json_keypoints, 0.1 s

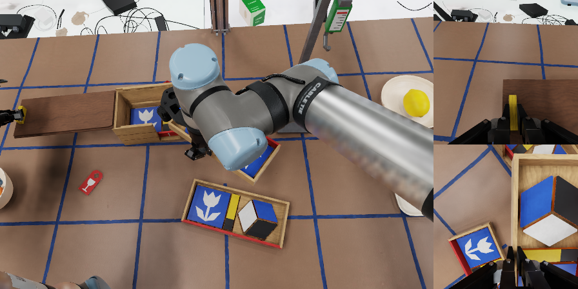R 457 33 156, -1 0 -100, 79 -61 -1, 7. L 600 584 135, 64 5 -77, 8 -100 0, 13. Camera 177 -12 798, 42 4 -91, -2 -100 -5
{"right": {"points": [457.8, 33.2, 276.0, 446.4, 41.5, 156.0, 467.7, 24.9, 155.9]}, "left": {"points": [523.9, 577.8, 227.5, 601.5, 567.7, 135.1, 598.7, 600.2, 135.0]}}

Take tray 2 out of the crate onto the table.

{"right": {"points": [449.0, 9.1, 278.9, 440.7, 16.1, 159.0, 455.8, 2.6, 158.9]}, "left": {"points": [523.8, 577.8, 227.4, 600.9, 573.9, 135.0, 599.2, 593.8, 135.0]}}
